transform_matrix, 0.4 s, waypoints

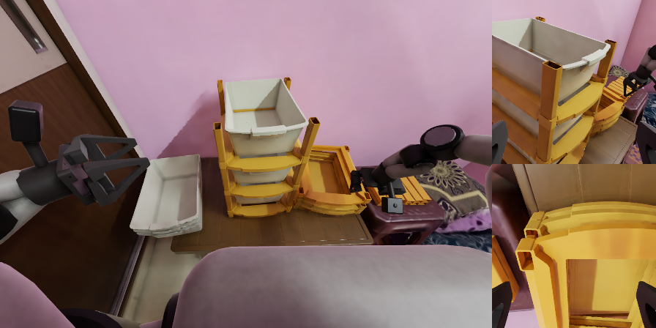R 403 -343 228, 15 -4 -99, 13 99 -2, 89. L 296 262 511, 63 -77 -8, -76 -64 14, 89. Base. Camera 64 59 721, 69 1 -72, 0 -100 -1
right matrix: -0.979 0.133 0.153 0.403 0.128 0.991 -0.042 -0.343 -0.157 -0.021 -0.987 0.228; gripper: 0.089
left matrix: 0.164 -0.758 0.632 0.296 0.029 -0.636 -0.771 0.262 0.986 0.145 -0.083 0.511; gripper: 0.089
base: 0.000 0.000 0.000

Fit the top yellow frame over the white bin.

right matrix: -0.954 0.157 0.255 0.416 0.149 0.988 -0.050 -0.341 -0.260 -0.010 -0.966 0.183
left matrix: 0.098 -0.674 0.733 0.239 0.309 -0.679 -0.666 0.333 0.946 0.292 0.142 0.476; gripper: 0.090
